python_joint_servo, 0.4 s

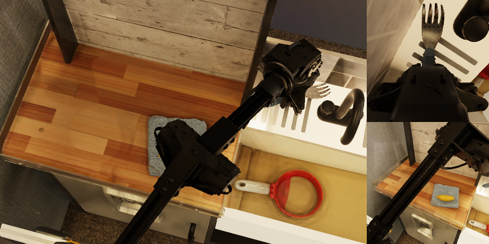R joints -27 54 -35 3 71 30, 425 -211 152, 1 0 -100, -84 -54 -1, 20. Camera 16 -135 999, 34 9 -93, 26 -96 0
arm.servo_j([-0.464, 0.946, -0.614, 0.058, 1.245, 0.532])
arm.gripper.move(0.020)

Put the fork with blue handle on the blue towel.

arm.servo_j([-0.462, 0.845, -0.612, 0.055, 1.322, 0.534])
arm.gripper.move(0.000)
